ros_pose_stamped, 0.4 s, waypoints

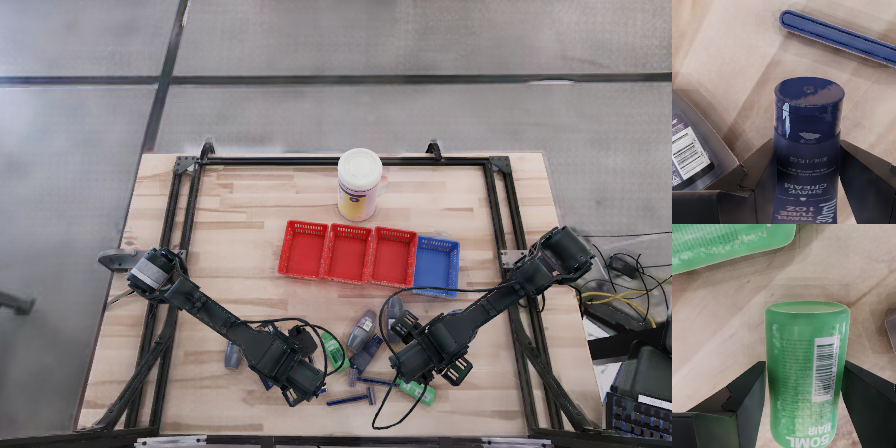R -175 -194 42, 1 0 -100, 68 74 1, 38. L -214 136 45, 0 0 -100, -83 -55 0, 29. Camera -302 3 1050, 41 1 -91, 0 -100 -1
right_pose: {position: {x: -0.1753, y: -0.1940, z: 0.0417}, orientation: {x: 0.362, y: 0.932, z: 0.003, w: 0.007}}
right_gripper: {position: 0.0380}
left_pose: {position: {x: -0.2136, y: 0.1358, z: 0.0451}, orientation: {x: -0.882, y: 0.472, z: 0.001, w: 0.002}}
left_gripper: {position: 0.0291}

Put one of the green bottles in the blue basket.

right_pose: {position: {x: -0.1757, y: -0.1940, z: 0.0521}, orientation: {x: 0.363, y: 0.932, z: 0.003, w: 0.006}}
right_gripper: {position: 0.0231}
left_pose: {position: {x: -0.2140, y: 0.1356, z: 0.0675}, orientation: {x: -0.881, y: 0.472, z: -0.001, w: 0.000}}
left_gripper: {position: 0.0179}
